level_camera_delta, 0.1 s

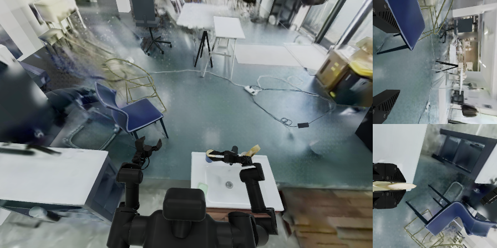R 205 1003 597, -72 57 40, 7 -50 86, 15. L -211 934 700, 19 27 95, 98 -1 -19, 108. Camera 1152, 2 75 67, 100 -3 0

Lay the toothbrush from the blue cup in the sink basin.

R503462496501500500485
